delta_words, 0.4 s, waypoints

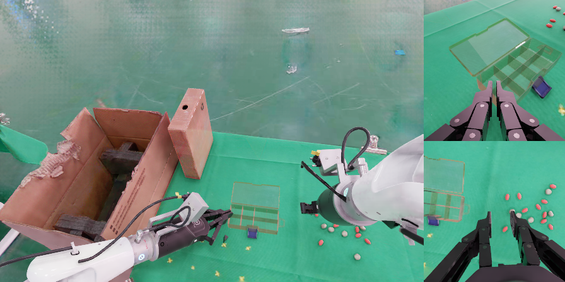R 182 608 285, 1 92 39, 100 0 -4, 28. L -40 685 322, 70 52 49, 57 0 -82, 4. Camera 725, -9 75 66, 99 12 0

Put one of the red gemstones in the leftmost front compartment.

R right 27 down 81 away 30 tipaway 5 cw 1 close 8 L left 2 down 6 near 3 tipleft 1 close 1
